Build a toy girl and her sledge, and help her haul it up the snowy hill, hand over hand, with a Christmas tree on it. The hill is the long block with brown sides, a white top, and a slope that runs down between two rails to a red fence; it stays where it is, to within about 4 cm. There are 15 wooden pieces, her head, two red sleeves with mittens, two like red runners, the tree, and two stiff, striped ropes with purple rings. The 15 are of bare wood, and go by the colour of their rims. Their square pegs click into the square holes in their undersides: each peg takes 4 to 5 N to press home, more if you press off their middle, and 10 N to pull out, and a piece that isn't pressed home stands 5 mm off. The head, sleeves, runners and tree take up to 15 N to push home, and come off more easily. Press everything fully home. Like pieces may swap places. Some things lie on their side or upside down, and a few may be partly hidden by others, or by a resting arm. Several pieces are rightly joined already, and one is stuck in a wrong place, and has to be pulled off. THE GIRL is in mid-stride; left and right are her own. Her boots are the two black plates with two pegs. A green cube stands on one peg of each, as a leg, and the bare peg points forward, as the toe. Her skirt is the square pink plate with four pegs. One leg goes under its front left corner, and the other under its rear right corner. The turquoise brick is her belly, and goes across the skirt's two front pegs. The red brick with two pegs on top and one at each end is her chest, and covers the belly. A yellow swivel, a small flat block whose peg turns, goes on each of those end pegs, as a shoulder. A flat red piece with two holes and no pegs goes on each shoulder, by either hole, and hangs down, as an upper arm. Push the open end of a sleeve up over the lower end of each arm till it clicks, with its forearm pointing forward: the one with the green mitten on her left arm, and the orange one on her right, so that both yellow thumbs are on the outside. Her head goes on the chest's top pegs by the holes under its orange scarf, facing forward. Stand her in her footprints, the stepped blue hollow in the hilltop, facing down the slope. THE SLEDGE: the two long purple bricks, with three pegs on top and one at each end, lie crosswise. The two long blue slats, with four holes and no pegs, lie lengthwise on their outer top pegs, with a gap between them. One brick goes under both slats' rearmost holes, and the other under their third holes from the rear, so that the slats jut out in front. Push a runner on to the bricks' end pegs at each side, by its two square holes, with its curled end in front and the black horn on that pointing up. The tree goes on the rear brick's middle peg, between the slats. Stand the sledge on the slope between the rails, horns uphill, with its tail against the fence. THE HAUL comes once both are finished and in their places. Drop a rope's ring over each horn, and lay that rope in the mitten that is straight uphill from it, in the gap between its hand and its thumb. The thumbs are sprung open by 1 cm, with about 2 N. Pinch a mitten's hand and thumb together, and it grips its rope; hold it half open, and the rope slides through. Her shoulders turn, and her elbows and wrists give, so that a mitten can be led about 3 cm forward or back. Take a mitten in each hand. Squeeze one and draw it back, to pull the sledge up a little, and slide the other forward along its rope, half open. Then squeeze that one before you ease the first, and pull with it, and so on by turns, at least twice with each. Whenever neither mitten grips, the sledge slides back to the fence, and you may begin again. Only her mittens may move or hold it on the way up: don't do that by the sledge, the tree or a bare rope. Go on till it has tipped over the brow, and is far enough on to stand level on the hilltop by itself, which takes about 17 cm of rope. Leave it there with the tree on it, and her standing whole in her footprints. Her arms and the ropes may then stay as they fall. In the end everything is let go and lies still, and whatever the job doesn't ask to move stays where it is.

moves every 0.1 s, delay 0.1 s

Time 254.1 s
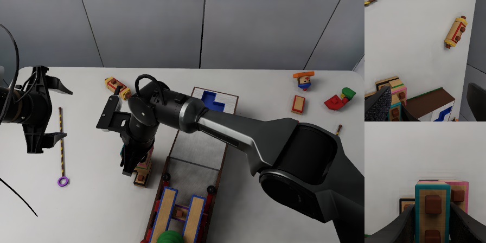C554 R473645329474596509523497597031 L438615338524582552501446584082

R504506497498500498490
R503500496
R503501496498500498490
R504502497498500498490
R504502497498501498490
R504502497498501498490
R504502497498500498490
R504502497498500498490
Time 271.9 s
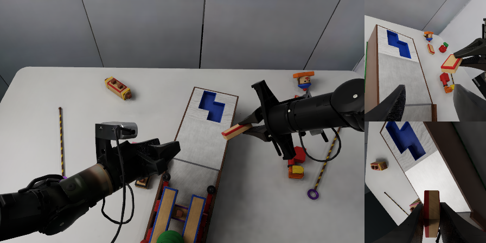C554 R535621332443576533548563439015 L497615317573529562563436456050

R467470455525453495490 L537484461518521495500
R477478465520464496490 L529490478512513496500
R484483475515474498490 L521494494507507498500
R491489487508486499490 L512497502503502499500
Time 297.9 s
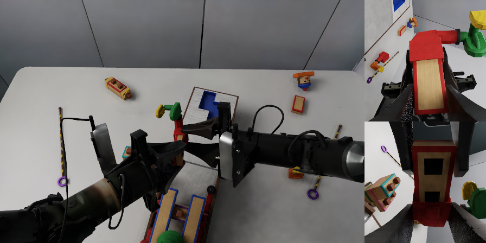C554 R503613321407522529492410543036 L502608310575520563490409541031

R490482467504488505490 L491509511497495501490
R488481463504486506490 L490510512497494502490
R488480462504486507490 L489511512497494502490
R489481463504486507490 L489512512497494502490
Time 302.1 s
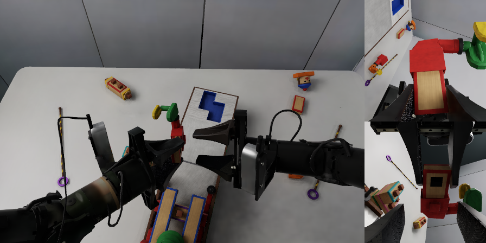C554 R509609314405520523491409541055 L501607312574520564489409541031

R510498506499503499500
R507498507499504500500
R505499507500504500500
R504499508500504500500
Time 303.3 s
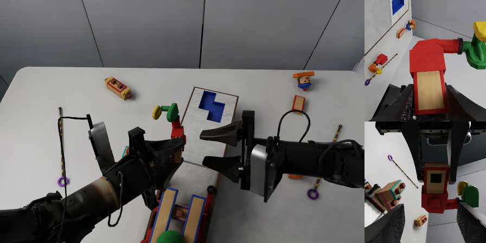C554 R512609313405520523491409541055 L501607311574520564489409541031

R502499505
R502500504
R502501504
R501501504
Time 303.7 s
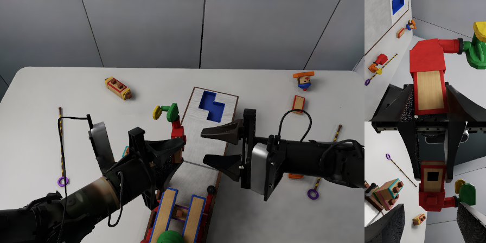C554 R512608314405519525492409541055 L501607311574520564489409541031

R501501504
R501501504
R501501503
R501501504
R501501504
R501501504
R501501504
R505502515497507499500
R510502527495512499500
R522503549489524501500
R532504566485533503500
R544507574481539505500
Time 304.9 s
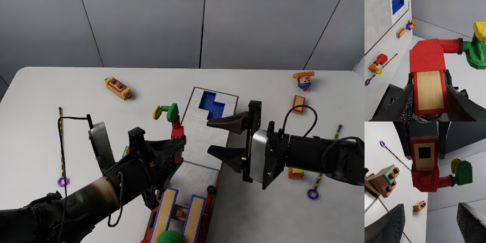C554 R516609322410521538499412548055 L501607311574520564489409541031

R552511575479541506500
R560514569477542508500 L512503495500505505490
R565516564477542509500 L523505491500510510490
R571519555476543512500 L540512483502521524490
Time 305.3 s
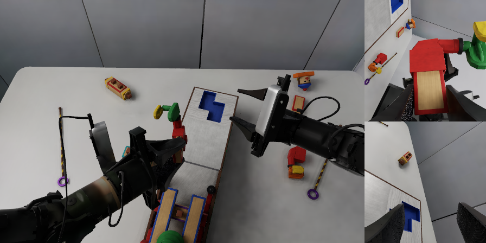C554 R534612345433528569530425559055 L503607311575520563490409541031

R575522548476544514500 L551521476504529536490
R579525537475545517500 L544529479508532546490
R581528529475545518500 L530534485511531551490
R581531518475546521500 L509541501514525554490
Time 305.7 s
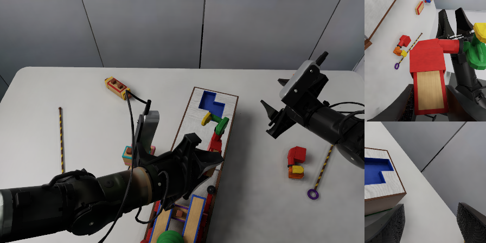C554 R559619359467540585569448551055 L519610304580544541533411531031

R579533510475546522500 L494545515517521555490
R573535499476546525500 L479547536521513556490
R568536491476546526500 L470547549524509556490
R559536482477545527500 L466542564528504554490
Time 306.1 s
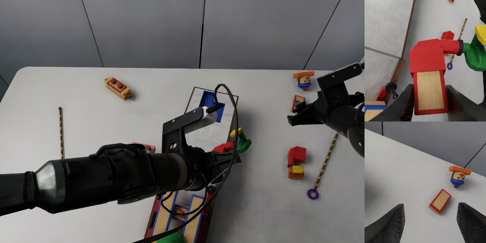C554 R584629360499558581596479516055 L520622310555575538581441499031

R552536476478544528500 L464536572531501552490
R541535471479544530500 L471531568531500544490
R533534468480543531500 L477528562531499537490
R521531467480543533500 L485523539520499522490
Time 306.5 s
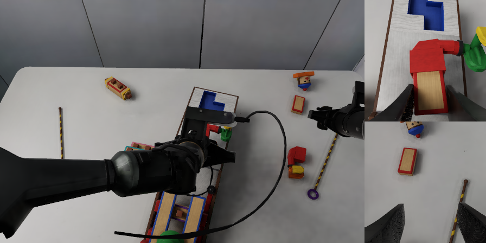C554 R601640351514578562594509467055 L513635331517576562598493482031

R513528466481542533500 L489518521511498511490
R502523468481541535500 L491509508505497504490
R495520469482540536500 L490505504502496503490
R486514473483539538500 L491499504502497502490
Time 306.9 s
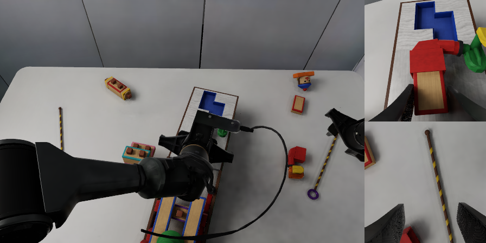C554 R605648340507592539559528425055 L513640337510569572598506480031

R479509477484539539500 L493493504503497501490
R472503484484537541500 L492493504502497501490
R467498490484536543500 L492494504502497501490
R465500498486531539500 L492495504502497501490
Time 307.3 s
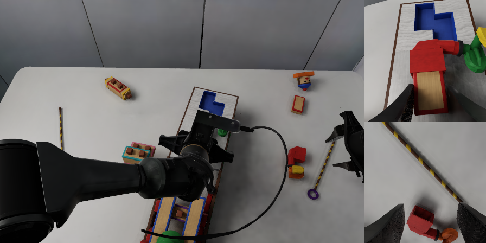C554 R598651333481594527507529405055 L513640338510568572598507480031

R463503504488526536500 L492494504502497501490
R472509506493515523500 L492494504502497501490
R481512505496507512500 L492495503502497501490
R490509502498501505500 L492495503502497501490
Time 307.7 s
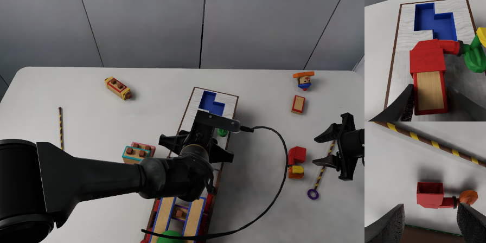C554 R589652335458587527471516405055 L513640338511568572598507479031

R494507499 L492495503502497501490
R497503498500498500500 L492495503502497501490
R498500499 L491495503501497501490
R498500498 L492496503501497501490
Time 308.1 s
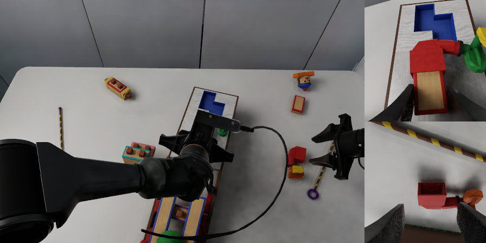C554 R588653336457586527469514406055 L513639338511568573598507479031

R498500498 L492496503501497501490
R498500498 L492497502501497501490
R497500498 L492497502501497501490
R497500498 L492497502501497501490
R498500498 L492497503501497501490
R498500498 L492497503501497501490
R497500498 L493497502501497501490
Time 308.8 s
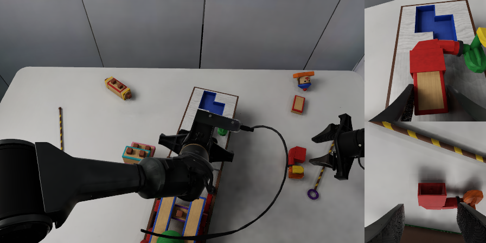C554 R588653336457586528469515406055 L513639338510568573598507480031

R497500498 L494498501
R498500498 L494498501
R498500498 L494498502
R498500498 L495498502
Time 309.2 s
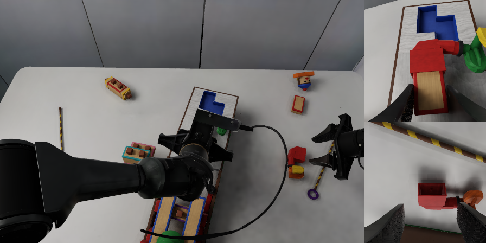C554 R588653336457586528469515406055 L512639338510567573598507480031

R497500498 L495498502
R498500498 L495498501
R498500498 L495498501
R498500498 L495498501
R498500498 L495498502
R497500498 L495498502
R498500498 L495498501
R498500498 L496499501
R498500498 L496499501
